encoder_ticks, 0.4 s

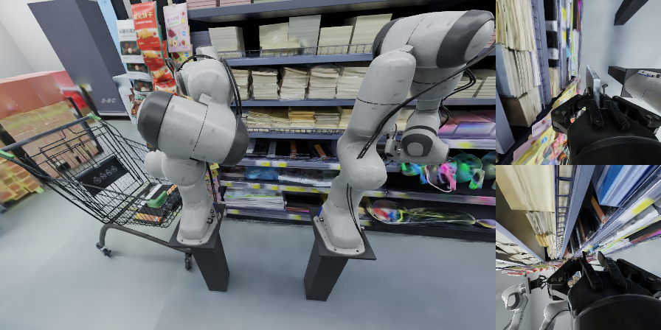R joints -97 0 36 -156 64 100 111, 322 -434 165, 62 70 -35, -23 -26 -94, 35. L joints 30 -65 -34 -154 -34 100 -72, 297 223 324, 10 -2 -99, -99 5 -10, 14. Camera -526 -7 689, 80 11 -58, 10 -99 -6
942,2049,2455,271,2772,3185,3315,35,2392,1309,1658,291,1666,3182,1229,14

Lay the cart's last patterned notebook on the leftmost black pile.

942,2049,2455,271,2772,3185,3315,35,2341,1226,1565,278,1587,3187,1087,0
